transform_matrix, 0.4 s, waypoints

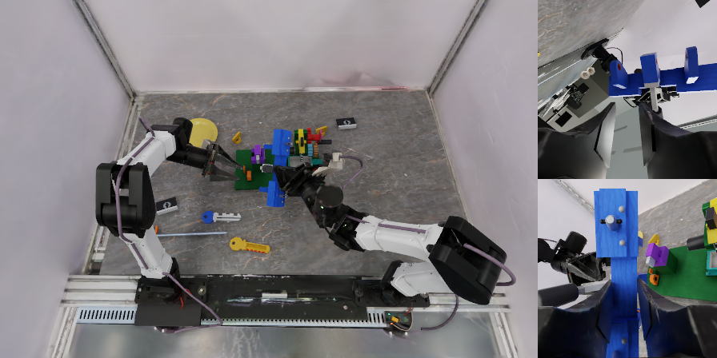R 280 -6 217, 89 45 -1, 32 -65 -69, 30. L 290 121 181, -6 -91 -40, 66 -34 67, 28. Camera -160 0 962, 48 4 -88, 2 -100 -3
right matrix: 0.319 0.320 0.892 0.280 -0.608 -0.653 0.451 -0.006 0.727 -0.686 -0.014 0.217; gripper: 0.030
left matrix: 0.750 0.659 -0.057 0.290 0.227 -0.338 -0.913 0.121 -0.621 0.672 -0.403 0.181; gripper: 0.028

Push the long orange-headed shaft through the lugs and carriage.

right matrix: 0.338 0.456 0.823 0.288 -0.181 -0.827 0.533 -0.004 0.923 -0.329 -0.197 0.177; gripper: 0.000
left matrix: 0.939 0.337 0.073 0.295 0.212 -0.396 -0.893 0.143 -0.272 0.854 -0.443 0.169; gripper: 0.029
